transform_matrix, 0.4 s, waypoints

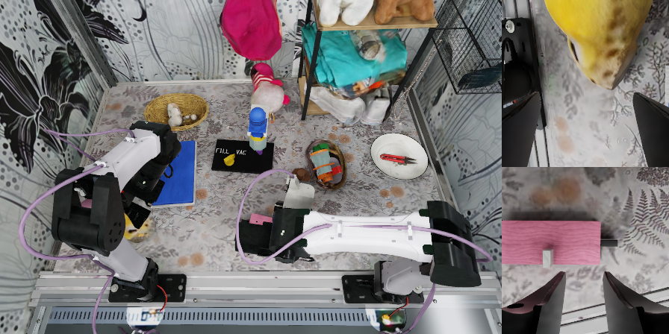R 126 -65 116, 63 -16 -76, -24 -97 0, 34. L 179 327 104, -34 58 -74, 90 -4 -44, 83. Camera -117 6 852, 50 3 -86, 1 -100 -3
right matrix: 0.735 -0.243 0.633 0.126 -0.186 -0.970 -0.156 -0.065 0.652 -0.003 -0.758 0.116; gripper: 0.034
left matrix: 0.284 0.897 -0.340 0.179 0.813 -0.037 0.582 0.327 0.509 -0.441 -0.739 0.104; gripper: 0.083

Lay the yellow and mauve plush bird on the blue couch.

left matrix: 0.277 0.822 -0.498 0.174 0.849 0.033 0.527 0.346 0.449 -0.569 -0.689 0.068; gripper: 0.075
